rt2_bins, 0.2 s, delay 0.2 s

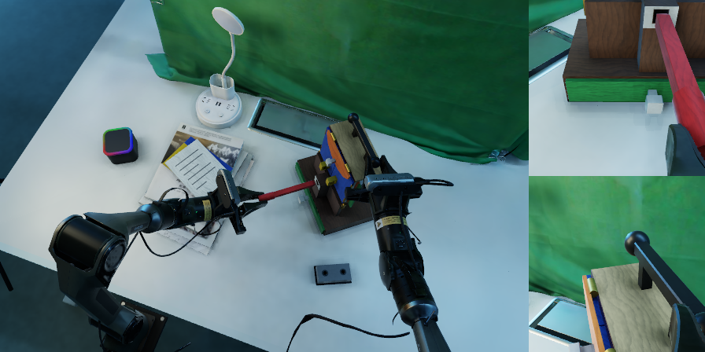R 456 -101 284, 91 38 -16, 39 -92 -2, 24. L 361 116 113, 58 -73 -35, -78 -62 0, 17. Camera 31 -19 1020, 39 15 -91, 35 -94 0

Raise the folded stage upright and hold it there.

0 128 128 128 128 128 128 212 128 128 129 128 127 128 255
